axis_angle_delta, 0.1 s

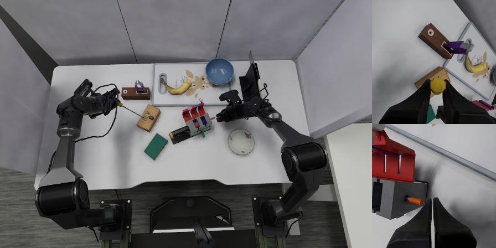R 382 -126 71, 16 51 -84, 48 -79 -39, 0. L 403 287 194, 42 -27 -87, 49 -74 47, 15. Camera 59 30 998, 30 -1 -95, -2 -100 0

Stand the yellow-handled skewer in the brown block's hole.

right position: 0.0 0.0 0.0
left position: 5.0 0.8 2.8; rotation: 0.71 -0.51 -0.49 21.4; gripper: 0.0
